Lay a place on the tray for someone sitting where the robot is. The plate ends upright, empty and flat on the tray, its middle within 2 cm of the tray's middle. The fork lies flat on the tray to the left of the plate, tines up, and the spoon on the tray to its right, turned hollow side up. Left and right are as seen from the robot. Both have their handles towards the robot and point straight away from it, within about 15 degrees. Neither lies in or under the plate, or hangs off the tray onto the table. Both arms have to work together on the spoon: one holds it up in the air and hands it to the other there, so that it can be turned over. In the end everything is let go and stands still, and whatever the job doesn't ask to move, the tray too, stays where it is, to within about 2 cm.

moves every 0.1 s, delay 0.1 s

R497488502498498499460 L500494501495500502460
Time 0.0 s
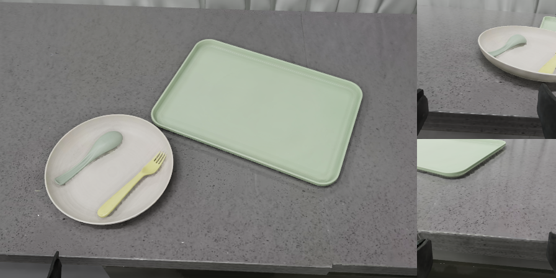C555 R570653293490532594600501510100 L429649302504523597600500496100

R494475503495497498460 L501487503490501504460
R487454511492494497460 L503476509483503507460
R481437518491491496474 L505466514479505508471
R474431528491488495487 L507464523476507509484
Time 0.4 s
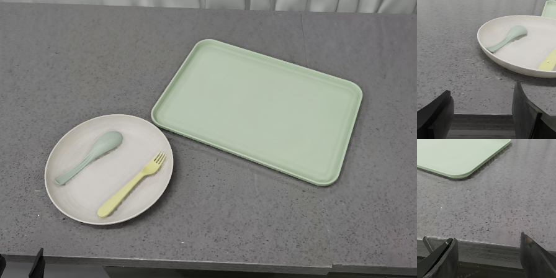C555 R568646294487540591599501514049 L429646303504535593600506494049

R471432535490486495500 L509466529475510509495
R468439542490484495500 L511472537475513508500
R465445546491483496500 L513477541475516506500
R468457541494485498500 L514484547476518502500
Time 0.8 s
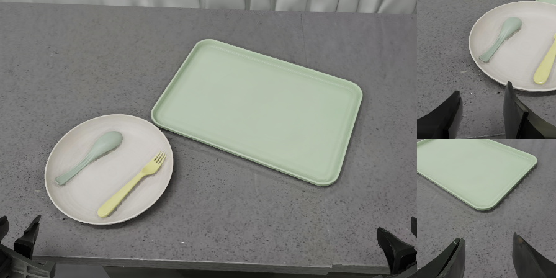C555 R558624308474553581595498532041 L432635314507563577596516478039

R473466535495488499500 L515488549477520500500
R483478519498492500500 L515495551479522498500
R489485507500495501500 L516499551480523497500
R494490498501497502500 L515503541484520495500
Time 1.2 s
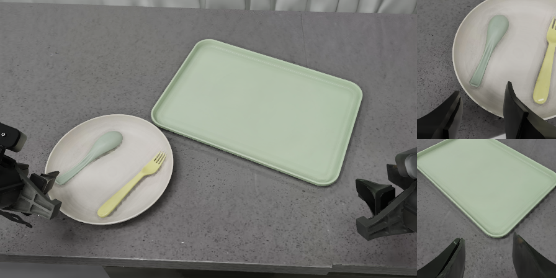C555 R553619318469559574592499540041 L435635333520582554588510454039

R495489497502498502500 L514501531488517494500
R496489497502498502500 L513497513493511494500
R496489497 L513492500496507495500
R496489497 L513488492499504495500
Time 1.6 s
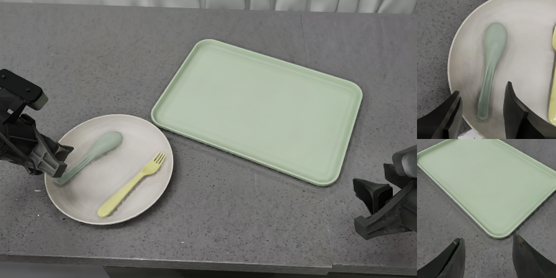C555 R553619318468559574591499540041 L436639343526587543582504443039

R497489497 L512486489500503495500
R497489497 L512486489500502495500
R497489497 L512486489500502495500
R497489497 L512487489499502495500
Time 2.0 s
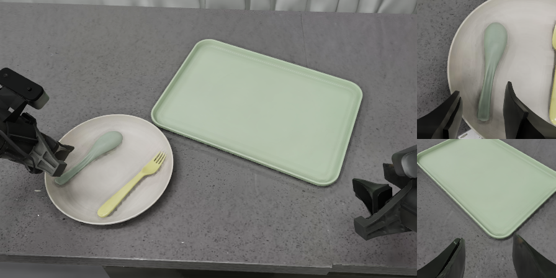C555 R552619318468559574591499541041 L436639343527587542581504442039

R497489497 L513487489499502495500
R498491497 L513486489500502495500
R498492497 L512486489500502495500
R498491497 L512486489500502495500
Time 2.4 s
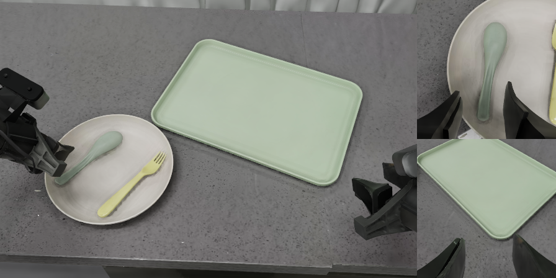C555 R552618318467558574591499541041 L436639343527587542581503441039

R498491497 L513486489500502495500
R498491497 L513486489500502495500
R498492498 L512486489500502495500
R498492497 L512486489500502495500
R498492497 L513486489500502495500
R498492497 L513486489500502495500
R498492498 L513486489500501495500
R498492497 L513486489500501495500
R500500500500500500500 L500500500500500500500
hold
L502497498
L507492493
L512486488500502496500
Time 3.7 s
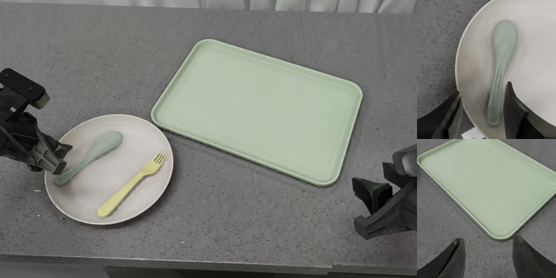C555 R552618318467558574591499541041 L434642345524587542581506442039

L518479483500502493500
L521476480500503492500
L520477481500503492500
L517478483500502494500
L515480486501502495500
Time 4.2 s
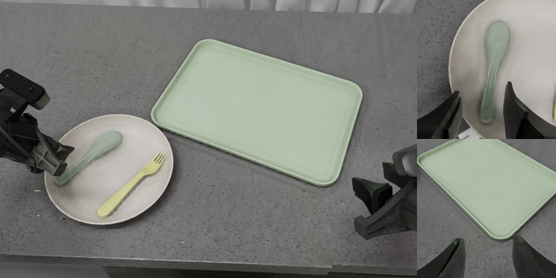C555 R552618318467558574591499541041 L436641344526587541581503442039

L514481487501502495500
L513481487501501495500
L513481487501501495500
L513481488501501495500
L513482488501501495500
L513482488501501495500
L512482488501501495500
L512482488501501495500
L513482488501501495500
L513482487501501495500
L513482488501501495500
L500500500500500500500
hold
L502498498
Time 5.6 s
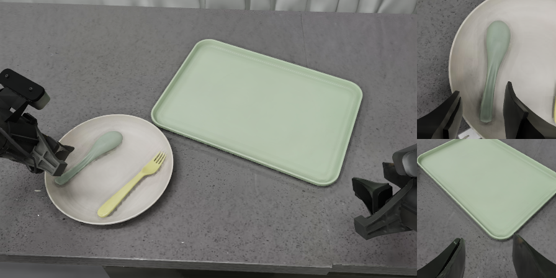C555 R552618318467558574591499541041 L435642345525587541581504442039

L507492493
L512484488500502496500
L519475481501502493500
L522471478501503492500
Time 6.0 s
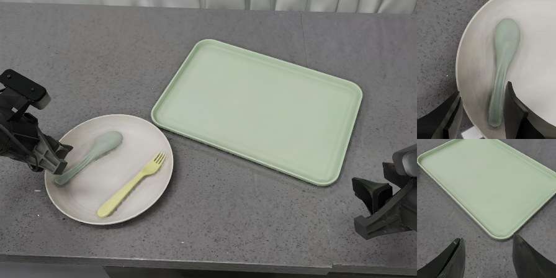C555 R552618318467558574591499541041 L434643346524588541581505442039

L520472480501503492500
L518477483500502493500
L515480486500502495500
L514481487501502495500
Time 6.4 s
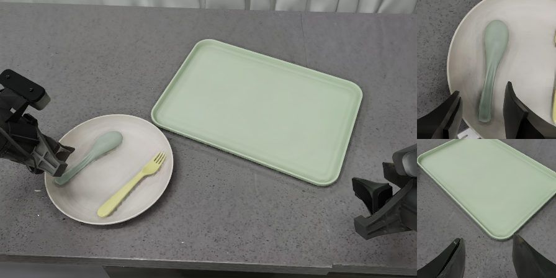C555 R552618318467558574591499541041 L436641344527587541581503441039

L513481488501501495500
L512481487501501495500
L513481487501501495500
L513482487501501495500
L513482487501501495500
L513482488501501495500
L513482488501501495500
L513482487501501495500
L513482487501501495500
L513482488501501495500
L512482488501501495500
L500500500500500500500
hold
L502497498
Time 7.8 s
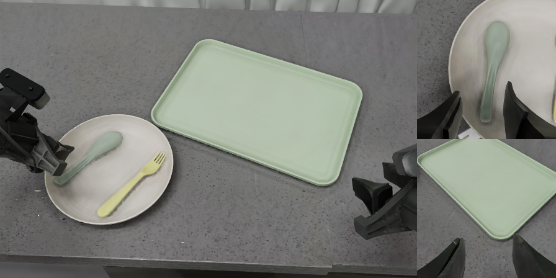C555 R552618318467558574591499541041 L435642345525588541581505442039

L507492493
L512484488500502496500
L519476481501502493500
L522472478501502492500
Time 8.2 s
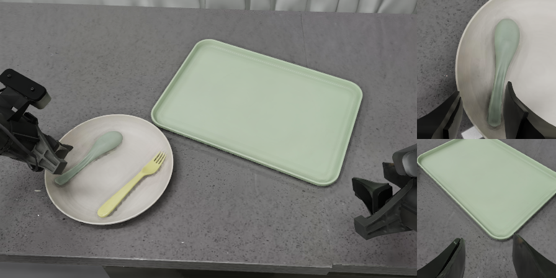C555 R552618318467558574591499541041 L434643346524588541581505442039

L520473480501502492500
L517477482500502493500
L515482485500502494500
L514482487500502495500
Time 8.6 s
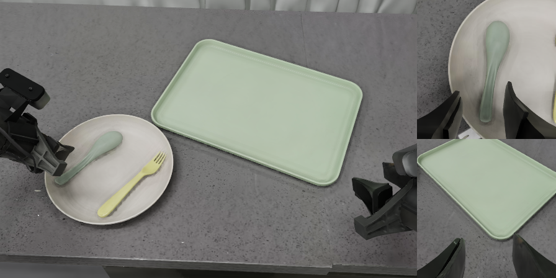C555 R552618318467558574591499541041 L436641344526587541581503441039

L514482488501501495500
L514482487501501495500
L513482488501501495500
L512482488501501495500
L512482487501501495500
L513482488501501495500
L513482488501501495500
L513482488501501495500
L513482488501501495500
L513482487501501495500
L500500500500500500500
L500500500
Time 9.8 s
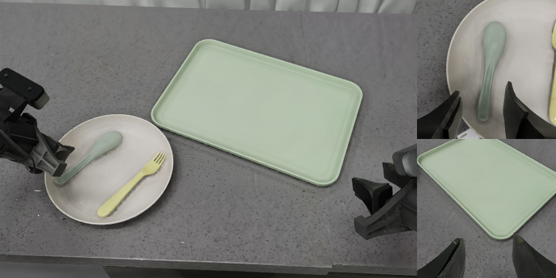C555 R552618318467558574591499541041 L437639343527587542581503441039

hold
L504496496
R500497499 L506494495
R499494498501499501500 L506494496
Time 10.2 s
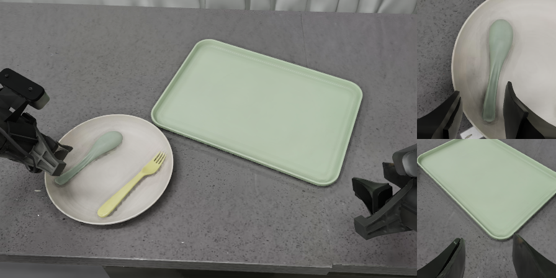C555 R552618318467559574591499541041 L435641344525588541581504442039

R498492498 L506494496
R499492499 L506494495
R500492499 L506494495
R500494499 L506494496
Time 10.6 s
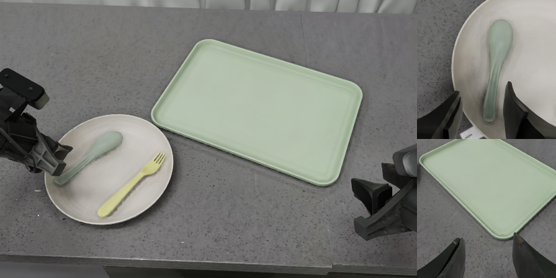C555 R551618318466559574591500542041 L435641344525588541581504442039

R500494500 L506494496
R500494500 L506494495
R500494500 L506494495
R500495500 L506494496
R500495500 L506494496
R500495500 L506494496
R500495500 L506494495
R500495500 L506494496
R500496500 L506495496
R500497500 L506495496
L506494496
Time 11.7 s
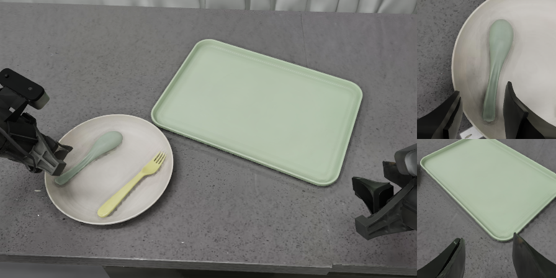C555 R551617318466558574591500542041 L435641344525588541581504442039

L505495496
L505496496
L505496496
L505495496
L505495496
L505495496
L505495496
L505496496
L505496497
L504496497
L504496497
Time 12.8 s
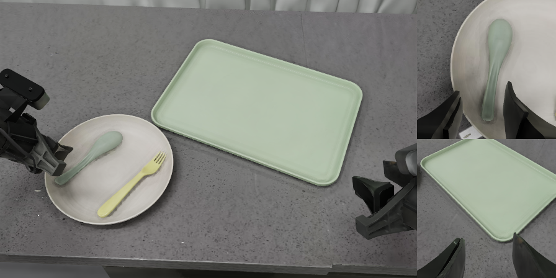C555 R551616318466558574591500542041 L435641344525588541581504442039

L504496498
L504496498
L503496498
L504496497
L504496497
L503496498
L503496498
L504496497
L506492495501501497500
L511485490501501495500
L513482487501502494500
L510485489501501496500
L506490494
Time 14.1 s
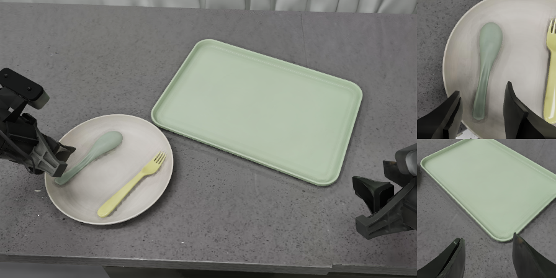C555 R551616318466558574591500542041 L438638341529586541581501441039

L504494497
L503495497
L503495497
L503495497
L503495497
L502495497
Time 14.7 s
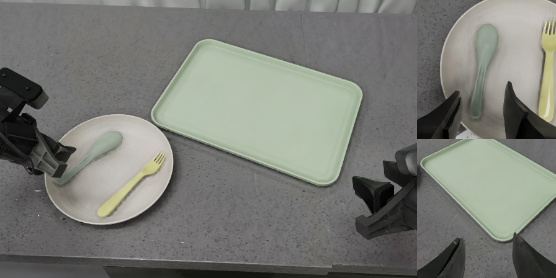C555 R551616318466558574591500542041 L438638341529586541581501441039

L502496498
L502498499
L501499499
L501498499
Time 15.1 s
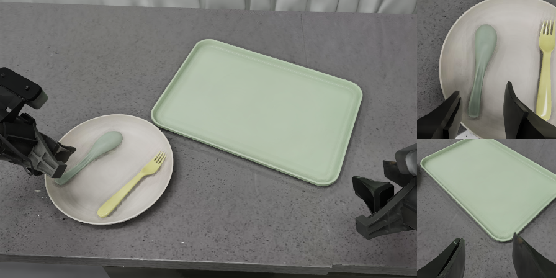C555 R551616318466558574591500542041 L439637341530586541581500441039

L501498499
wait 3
R497502500497502505500 L504511508494503503500
R493504501493503509500 L507523517488505506500
R486506502487505517500 L512545528481507513500
R480509504482505523500 L515564533475508518500
R476510505478506527500 L511558524480506515500
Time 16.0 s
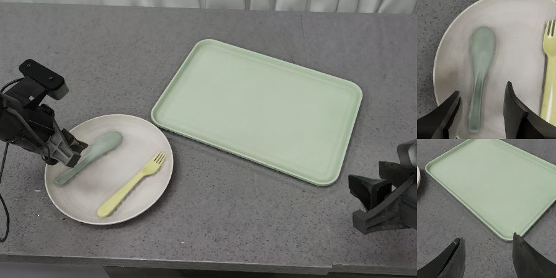C555 R549617318462558572592512538041 L442644347525592529577499437039

R475510505477507528500 L504545512488504511500
R474507504476507529500 L499527502495502506500
R474506504475507529500 L497517501499501504500
R473503503475507529500 L497511499500501503500
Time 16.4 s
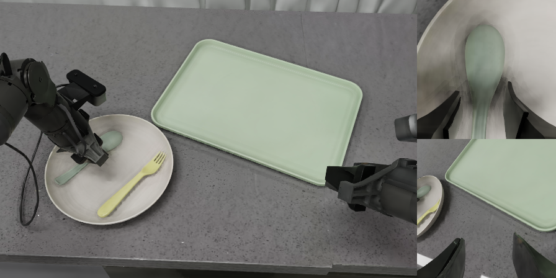C555 R542619320450560563585546524041 L445657352517597516575498434039

R473501503475507529500 L497508497499501503500
R473499502475506529500 L496506496498501503500
R474497502475505528500 L497504496499501503500
R477496500478503524500 L497504496499502503500
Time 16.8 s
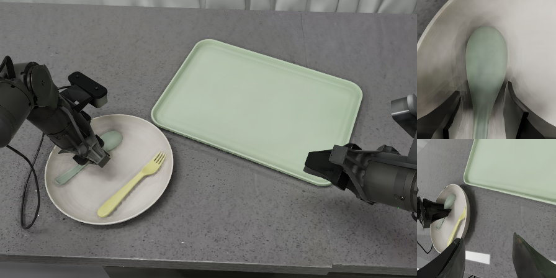C555 R535619323439557555568573501041 L445659352517597517575498434039

R480495498482502521500 L497504496499502503500
R486496495488499514500 L496504496499502503500
R489497493493498509500 L496504496499502503500
R492498491495496505500 L496504496499502503500
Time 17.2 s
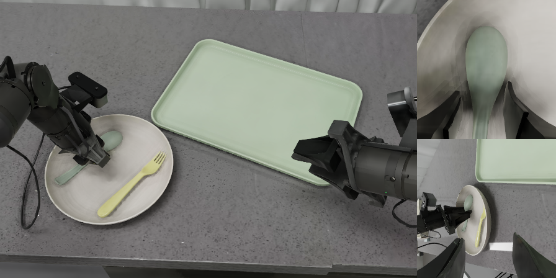C555 R531618326432552551553584485041 L445659352517597517575498434039

R492499491496496504500 L497503496499502503500
R492499491497496504500 L496503496499502503500
R493499490497496504500 L497503497499502503500
R493499490497496504500 L498502497
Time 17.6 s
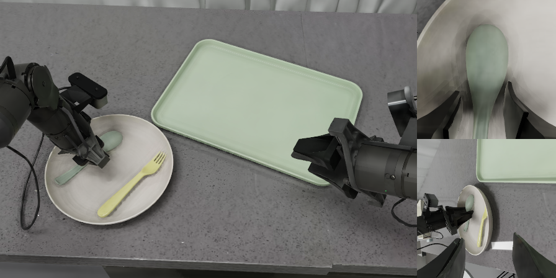C555 R531618326432552551552584485041 L445659352516597516575498434039

R493499490497496503500 L498502497
R493499490497496503500 L498502497
R492499490497496503500 L498502497
R492499490497495503500 L498502497
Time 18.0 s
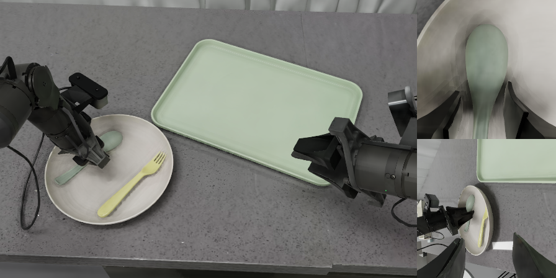C555 R531618326432552551552584484041 L445659352516597516575499434039

R492499490498495503500 L498502497
R493499490498495503500 L498502498
R493500490498495503500 L499501498
R492500490497495503500
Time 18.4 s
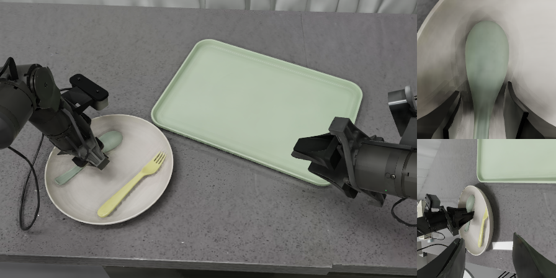C555 R531618326432552551552584484041 L445660352515598516575499433039

R492500490497495503500
R492500490497496503500
R492499490497496503500
R492499490497495503500
R492499490497495503500 L500500500500500500495
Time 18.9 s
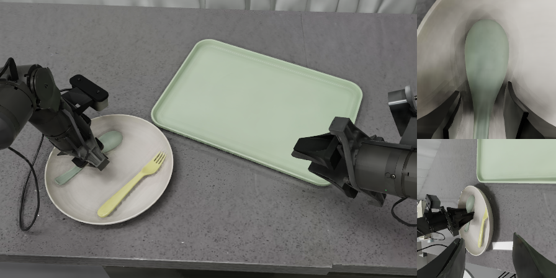C555 R531618326432552551552584484041 L444660351515598515575499433039

R492499489498495503500 L500499500500500500495
R492500489498495503500 L500499500500500500492
R492500489498495503500 L500499500500500500492
R492500489497495503500 L500499500500500500492
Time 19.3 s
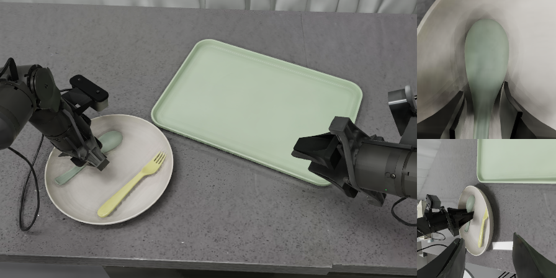C555 R531618326432552551552584484041 L444660351515598515574499433031

R492500489497495503500 L500499500500500500492
R492500489497496503500 L500499500500500500492
R492500489497496503500 L500500500500500500492
R492500490497496503500 L500500500500500500492
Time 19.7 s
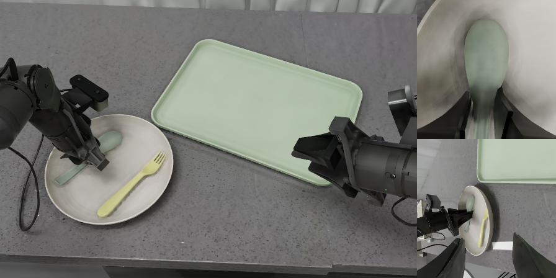C555 R531618326432552551552584484041 L444660351515598515574499433021

R492500489497495503500 L500499500500500500495
R492500489498495503500 L500500500500500500495
R492500489498495503500 L500500500500500500506
R492500489498495503500
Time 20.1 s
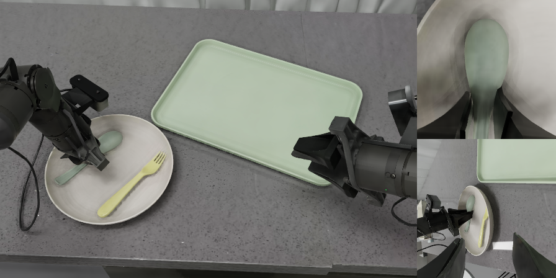C555 R531618326432552551552584484041 L444660351515598515574499433021

R492500489497495503500
R492500489497496503500
R494500491497496503500
R494500492498497502500
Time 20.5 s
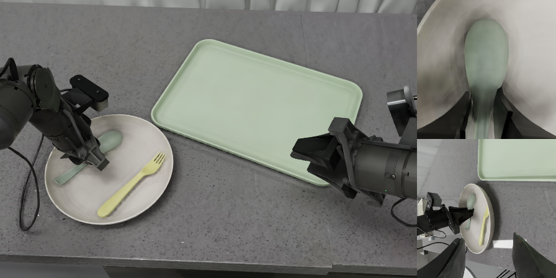C555 R531617326431552550552584485041 L444660351515598515574499433021

R491499493494498506500 L500484501503500499500
R488497495490499511500 L500469502507500499500
R483494498484500518500 L512451500510496492500
R480490501480501523500 L524437498512492485500
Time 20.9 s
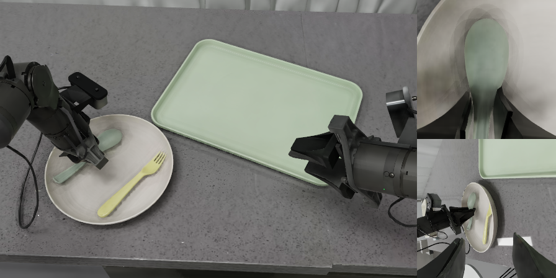C555 R529617326428550548545587478041 L445654351516597519574501433021

R480486503477502527500 L542451496505485476500
R480483504475502529500 L554469494498481470500
R481480505475502529500 L560483494491480466500
R482478504476501529500 L562488493488479465500
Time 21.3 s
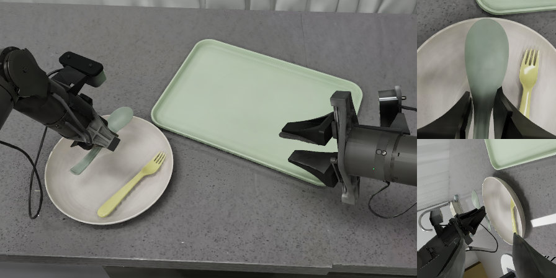C555 R524615331420539544518587455041 L459643349536590523582481447021

R485479502480499526500 L560486494486479465500
R487480499484498522500 L558483495485479465500
R490483494491496516500 L555479496483479466500
R491485490495495510500 L552476497482479466500
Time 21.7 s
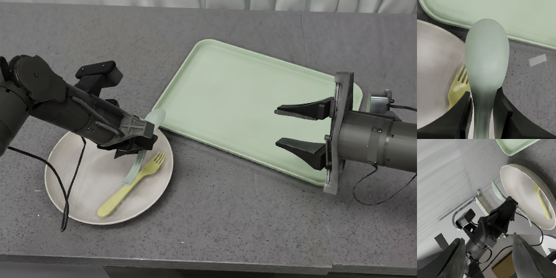C555 R522612335415530544498580440041 L475641345556580519581451468021

R492486487498494507500 L549474497480479466500
R493487486499494506500 L547473498478480466500
R493488486500494506500 L544470498476480466500
R493488486500494505500 L541468499475481467500
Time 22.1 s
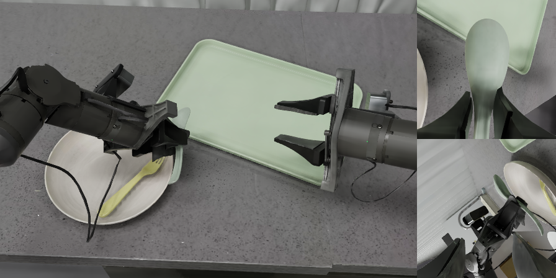C555 R522612336415529544495579438041 L490635342574565517566425498021

R493488486500493505500 L538467500474482467500
R493489486500493505500 L535467500473483467500
R493489486500494505500 L531466501472484467500
R493489486500494505500 L528466502471485468500
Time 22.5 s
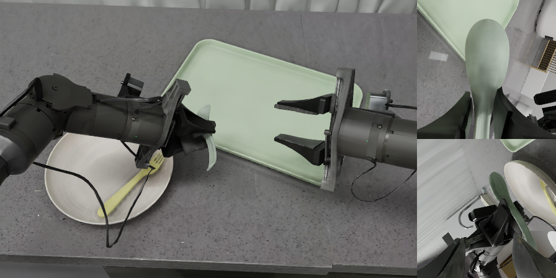C555 R522611336415529544495579438041 L501628341586547518540414531021

R493489486500494505500 L522469503475488472500
R493489486500494505500 L518473502478490475500
R493489486500494505500 L512480502485494482500
R493489486500494505500 L507485501491497487500
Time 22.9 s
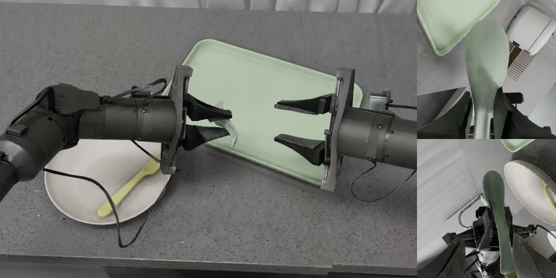C555 R522611336415528544495579438041 L508622342592533522516418555021

R494490487500494504500 L505487500495499491500
R495493490500495503500 L504489500496500492500
R497495493500497502500 L504489500496500492500
R499495495 L504489499497500492500
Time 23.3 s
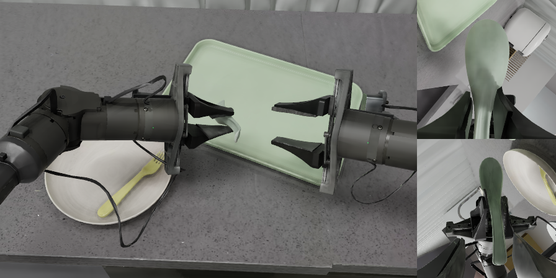C555 R521610334412526540495578438041 L508621342592531523512420558021

R499496496 L504489499497500492500
R499496496 L504489499497500493500
R499496496 L504488499497500493500
R499496496 L504488499497500493500
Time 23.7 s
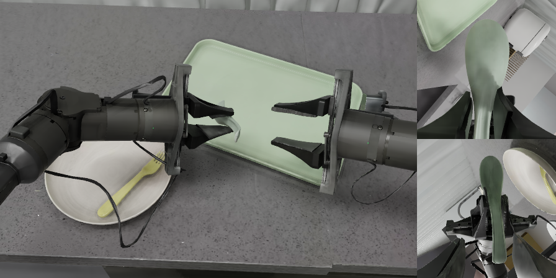C555 R521610334412526540495578438041 L508621342592531524512420559021

R499496496 L504488499497501493500
R499496496 L504488499497501493500
R499497497 L504488498497501493500
R500498498 L504488498498501493500
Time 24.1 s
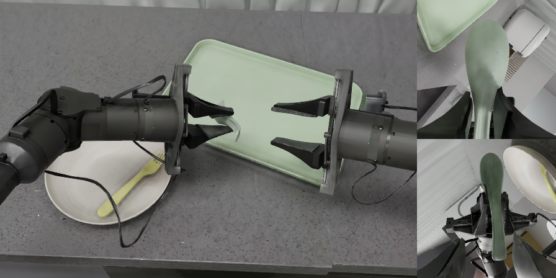C555 R520609333411525539495578438041 L508621342592531524511420559021

L504488498498501493500
L504488498498501493500
L504489499498501493500
L504489499498501493500
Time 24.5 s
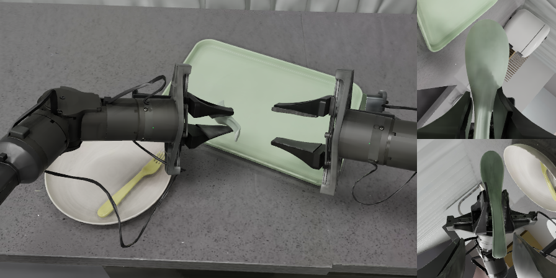C555 R520609333411525539495578438041 L508621342592530524511420559021

L504491498498501494500
L503492498498501494500
L503492498498501494500
L503492498498501494500
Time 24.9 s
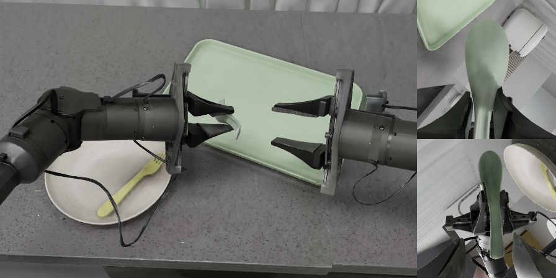C555 R520609333411525539495578438041 L508620342592530524510420560021

L503492498498501495500
L503493498498501495500
L503493498498501495500
L503493498498502495500
L503493498498501495500
L503492498498501495500
L503492498498501495500
L503492498498501495500
L503492498499502495500
R486502499502500502500 L503492498499502495500
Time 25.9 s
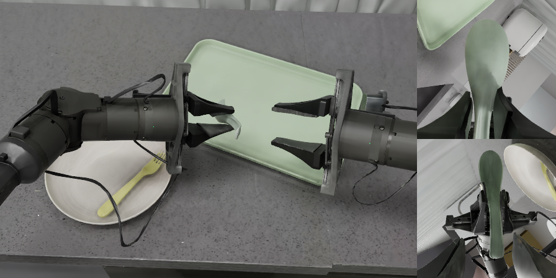C555 R520609333411525539495578438041 L509620342593529524509421560021

R473504498504499504500 L503493498499501496500
R465505499504500504500 L502493499499501496500
R465506501503500503500 L502494499499501496500
R473507504 L502494499499501497500
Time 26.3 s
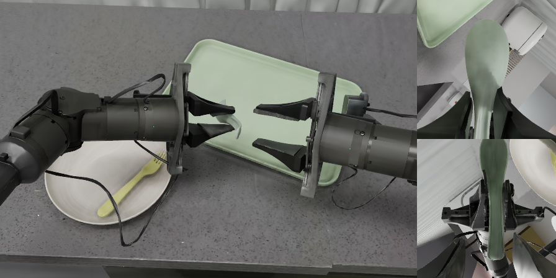C555 R511608332410518538492581442041 L509620342593528524509421561021

R480508504 L502494499499501497500
R488507503 L502494499499501497500
R494505502 L502494499499501497500
R496504502 L502494499499501497500
